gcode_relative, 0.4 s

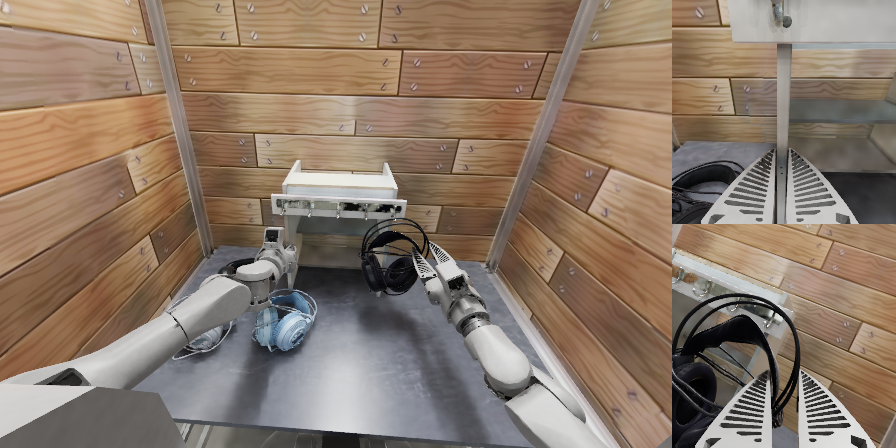R 372 -211 279, 99 16 7, 12 -90 42, 33. L 496 179 190, 94 -3 -35, -3 -100 0, 13. Base. Camera -240 27 685, 88 0 -48, 1 -100 2

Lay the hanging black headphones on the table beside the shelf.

T1 G91 G1 X-15.7 Y-0.2 Z-3.3 A-0.1 B0.4 C-0.1 S0.0
T2 G91 G1 X0.3 Y-0.2 Z0.0 A0.0 B0.0 C0.0 S0.0
